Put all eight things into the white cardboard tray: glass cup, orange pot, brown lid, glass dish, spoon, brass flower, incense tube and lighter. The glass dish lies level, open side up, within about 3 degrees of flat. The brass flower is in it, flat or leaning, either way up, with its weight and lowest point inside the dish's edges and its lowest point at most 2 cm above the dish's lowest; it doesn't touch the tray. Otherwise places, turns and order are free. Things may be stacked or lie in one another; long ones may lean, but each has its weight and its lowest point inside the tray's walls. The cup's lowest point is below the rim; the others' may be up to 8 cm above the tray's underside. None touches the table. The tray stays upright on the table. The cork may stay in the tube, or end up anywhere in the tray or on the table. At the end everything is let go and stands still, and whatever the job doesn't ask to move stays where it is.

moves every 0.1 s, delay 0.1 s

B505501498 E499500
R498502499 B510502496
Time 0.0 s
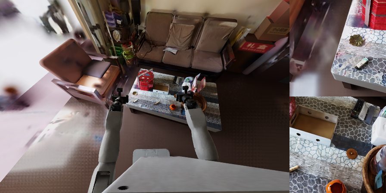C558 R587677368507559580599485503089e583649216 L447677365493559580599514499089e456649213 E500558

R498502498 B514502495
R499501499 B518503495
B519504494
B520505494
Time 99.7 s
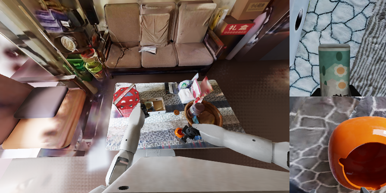C559 R588729287501600501428500569036e657607236 L500726326520598498540490409023e470654222 E500558

L517495519500505500500
L514494521501504500500
L521499522500505500500
L529502523499507500500
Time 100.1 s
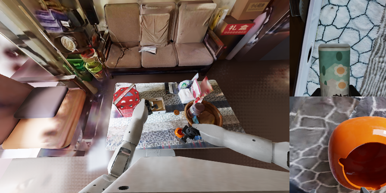C559 R588729287501600501428500569036e656607236 L507727334519598494533488406023e472651235 E500558

L525495517500505499500e504491526
L524493519500504499500e502490527
L520499521500505500500
L518503524500506501500
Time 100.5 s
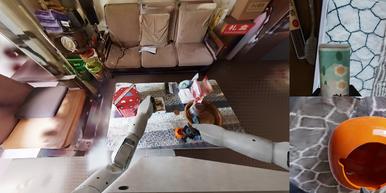C559 R588729287501600501428500569036e656607236 L518727340520598492525487404023e475648244 E500558

L520497518500505499500
L522496514500504499500e506487524
L518500511500504499500e503487523
L510503511499503501500
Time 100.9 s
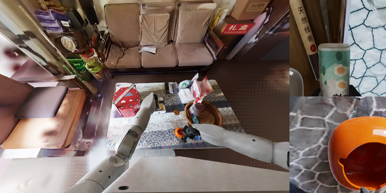C559 R588729287501600501428500569036e656607236 L527728347520597489517486403023e479643255 E500558

L504502513500502501500
L508500509
L512498506
L511499505500502499500e500491513
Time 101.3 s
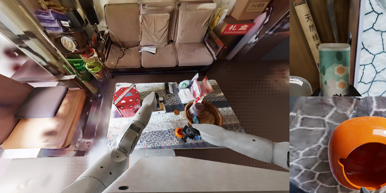C559 R588729287501600501428500569036e656607236 L526730350518598489516486402023e480640261 E500558

L509499505e498491514
L502499507500502501500
L499500508
L502499504
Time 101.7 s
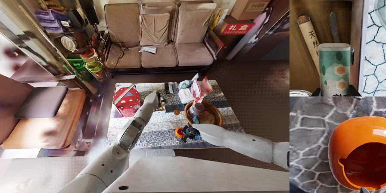C559 R588729287501600501428500569036e656607236 L529730352518598488514486402023e481638265 E500558

L504497501
L504497500
L502498500
L502498500
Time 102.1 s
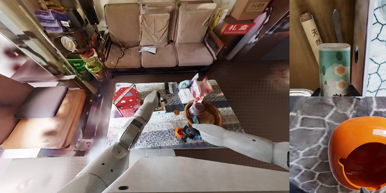C559 R588729287501600501428500569036e656607236 L529731353518598488514485402023e482637266 E500558

L502498500
L502498500
L501498500
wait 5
L502508499
L503516499
L505517498
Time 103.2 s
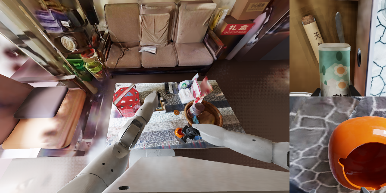C559 R588729287501600501428500569036e656607236 L530733353518598489514486402023e483636267 E500558

L505509499
L503505502
L501505503e501491510
L500505502e500490511
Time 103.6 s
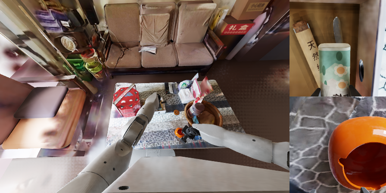C559 R588729287501600501428500569036e656607236 L532738352519597488514485402023e487633270 E500558

L496504503
L494505504
L497505501
L501503500
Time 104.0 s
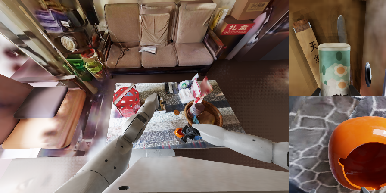C559 R588729287501600501428500569036e656607236 L530742352518598488514486402023e487631273 E500558

L503500500500500499514
L503497502500500499509
L500497502
L500497503
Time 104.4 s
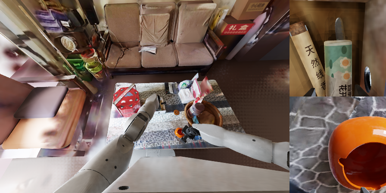C559 R588729287501600501428500569036e656607236 L531743352519597488513485402032e489629274 E500558

L500498501
L500497501
L500498501
hold
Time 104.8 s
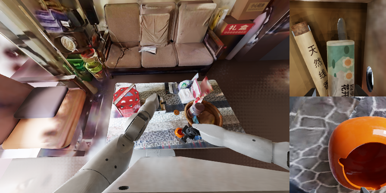C559 R588729287501600501428500569036e656607236 L531742353519597488513486402032e489629275 E500558

hold
L500498501
L500498500
L500498500
hold
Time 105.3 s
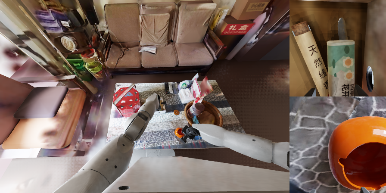C559 R588729287501600501428500569036e656607236 L531742353519597488513486402032e489629275 E500558

hold
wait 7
R499513500 L499491501
R498528499 L498485502
R497526497 L495489501
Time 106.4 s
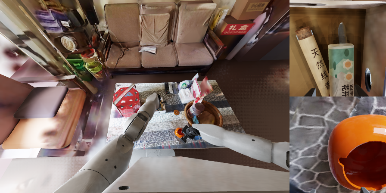C559 R589732288501600502428500570036e656608236 L533739354520597488513486402032e488630274 E500558

R493518495 L490484500500500502500
R495514499 L488473499
R500512501 L490476502e471511492
R500508501 L487475503502500502500e468508495
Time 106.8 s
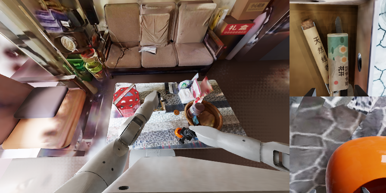C559 R588741286501600501428500569036e652613237 L531730354519597488513486402032e479635269 E500558

R498505500 L482470502502500503500
R498505500 L481464505503500502500
R498503500 L486478502
R498502500 L484481497501500502500
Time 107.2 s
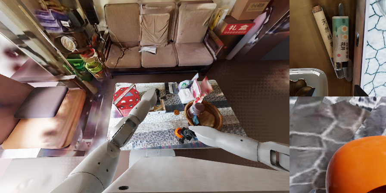C559 R588743286501600501428500569036e651614237 L525717356517598492513489401032e468638267 E500558

R499503500 L482477492500501503500
R499504500 L479470494
R499502500 L481481500
L477484497502499502500
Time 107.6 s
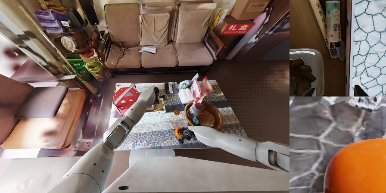C559 R588744286501600501428500570036e650615237 L521710353515598491512489401032e460640265 E500558

L474481491501499503500
L470477487501500503500
L476487494
R499499500500499500464 L474492491
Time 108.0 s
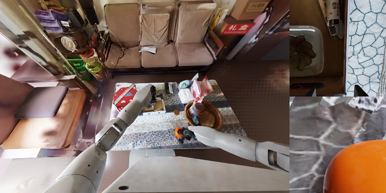C559 R588744286501600501428500569036e650615237 L512701351512599493513491401032e449640262 E500558

R500499500500499500464 L472491485501500502500
R500498501500500500478 L467488481
R499499500500500500478 L472495488
R499499500500500500478 L472499487500500503500
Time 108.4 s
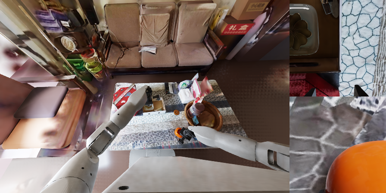C559 R588745286501600501428500569023e650615237 L503697346510599495512493401032e439641258 E500558

L471498484501500503500
L467496480
L473501485
L472503485500499503500
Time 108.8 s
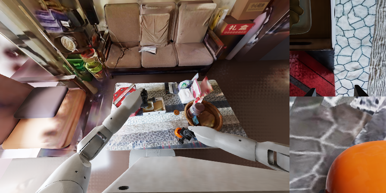C559 R588745286501600501428500569022e650615237 L493696340508600496512495401032e429641252 E500558

L472500483
L469499479501500502500
L473502486
L473504485501500502500
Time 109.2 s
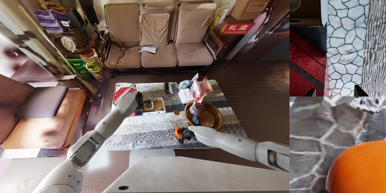C559 R588745286501600501428500569022e650615237 L481697333504600497513496401032e420640244 E500558

L472502484501500502500
L470502480501500502500
L473503485
L479505488
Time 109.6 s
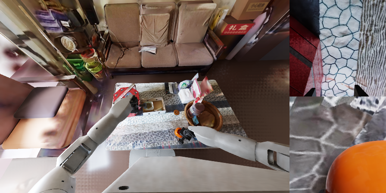C559 R588745286501600501428500569022e650615237 L473698328502600498513498401032e413639238 E500558

L484505489500500501500
L486505490
L487505491500500501500e496500487
L488504494e498500488
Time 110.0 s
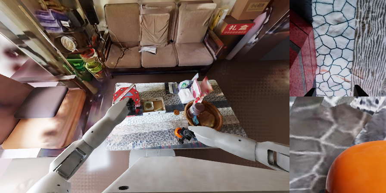C559 R588745286501600501428500569022e650615237 L467700324501600499514499401032e409638233 E500558

L492503494
L494503494500501501500
L493502495
L492502496
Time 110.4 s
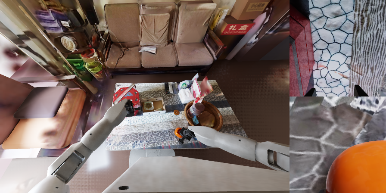C559 R588745286501600501428500569022e650615237 L464701322501600499514499401032e409638230 E500558

L492502495
L495501496
L497500499e502501495
Le503501497
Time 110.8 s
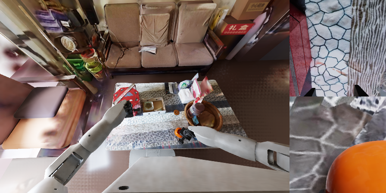C559 R588745286501600501428500569022e650615237 L462702321500600499513499401032e407638228 E500558

hold
L503499497
L502499497
L501500498
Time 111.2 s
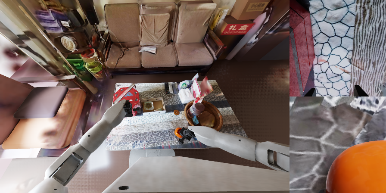C559 R588745286501600501428500569022e650615237 L461702321499600500514500401032e408638228 E500558

hold
hold
hold
hold
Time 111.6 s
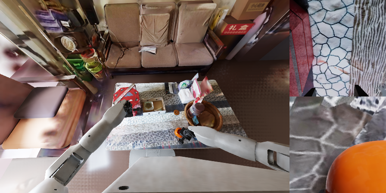C559 R588745286501600501428500569022e650615237 L462702321500600500513500401032e408638228 E500558

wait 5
R499491501
R499483500
R497469504 L500498500
R495458509500501500489 L500498500
R487455526501503500495
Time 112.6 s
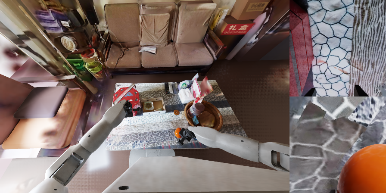C559 R585739284501600499427501568005e651614238 L462702321500600500513500401032e408638228 E500558

R477456538502503500495
R470468539502502501495
R466478533
R471484528501502501495
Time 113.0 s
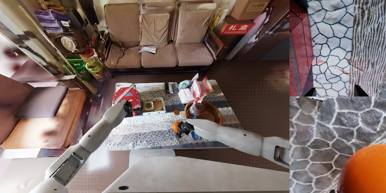C559 R575725297500600501429500571005e650612243 L462702321500600500513500401032e408638228 E500558

R483488518
R484491521
R482491525500502499495
R477489532
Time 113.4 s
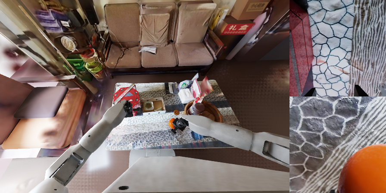C559 R569724303502600499431502573005e645616248 L462702321500600500513500401032e408638228 E500558

R477489525
R477491524
R479493524500502500495
R477494528e476512515
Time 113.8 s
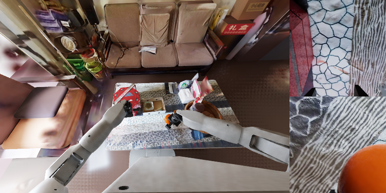C559 R560722311501600500432500573005e638620254 L462702321500600500513500401032e408638228 E500558

R480491524e482508511
R477493523501501501495
R478496523
R477496528500502500495
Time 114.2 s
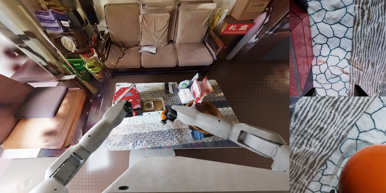C559 R552722321502600500434501575005e629624259 L462702321500600500513500401032e408638228 E500558

R480493522
R477492523
R477495525500502500495
R477496530
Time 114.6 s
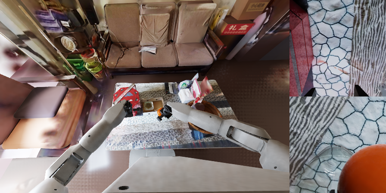C559 R543722329501600500435501576005e620627265 L462702321500600500513500401032e408638228 E500558

R480492523
R478492523
R477495526500501500495
R477496531500503500495
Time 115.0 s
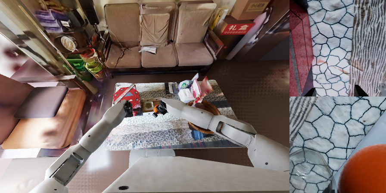C559 R534723337501600500436501577005e610629271 L462702321500600499513500401032e408638228 E500558

R479493522
R476492522
R477496524500501500495
R479498529
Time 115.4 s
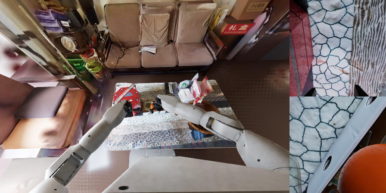C559 R526723345501600499438501579005e599629276 L462702321500600499513500401032e408638228 E500558

R480494523
R480495519501501501495
R486499516
R490501514
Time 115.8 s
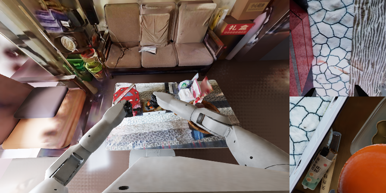C559 R519723352501600500439501579005e590629280 L462702321500600499513500401032e408638228 E500558

R491499512
R492497512
R492496510
R494496509500501501495
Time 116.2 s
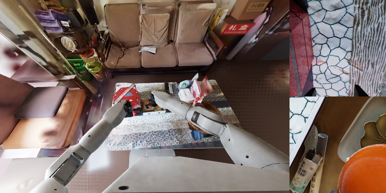C559 R516725355501600500439501580005e583629282 L462702321500600499513500401032e408638228 E500558

R494496508
R496497509
R495497509
R496495507
